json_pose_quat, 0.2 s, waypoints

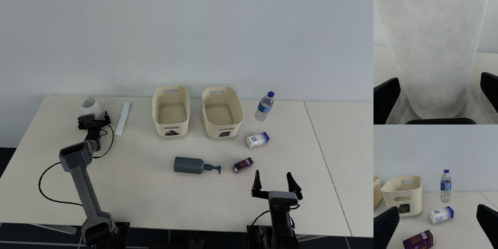R 189 -307 225, 100 -6 -3, -6 -100 2, 105. L 585 517 31, 95 24 -22, 25 -97 2, 105. Camera -81 -6 952, 56 2 -83, 2 -100 -1
{"right": {"position": [0.189, -0.307, 0.225], "rotation": [0.027, 0.716, -0.013, 0.698], "gripper": 0.105}, "left": {"position": [0.585, 0.517, 0.031], "rotation": [0.073, -0.772, -0.105, -0.622], "gripper": 0.105}}

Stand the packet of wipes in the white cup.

{"left": {"position": [0.554, 0.510, 0.050], "rotation": [0.080, -0.767, -0.101, -0.629]}}
